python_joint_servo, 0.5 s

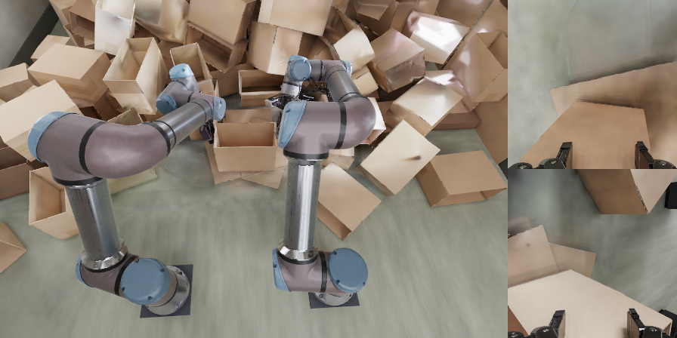R joints 84 -48 68 -69 -78 -92, 577 -149 209, -61 28 -74, -76 3 64, 60. L joints 70 -63 92 -113 -107 73, 589 131 209, -20 -24 -95, 98 -3 -20, 60. Camera -133 -23 1119, 52 -1 -86, -5 -100 -1
right.servo_j([1.468, -0.838, 1.181, -1.203, -1.362, -1.608])
right.gripper.move(0.060)
left.servo_j([1.229, -1.096, 1.614, -1.972, -1.866, 1.270])
left.gripper.move(0.060)

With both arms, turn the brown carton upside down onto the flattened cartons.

right.servo_j([1.471, -0.773, 1.104, -1.133, -1.362, -1.604])
left.servo_j([1.241, -1.050, 1.554, -1.896, -1.893, 1.279])
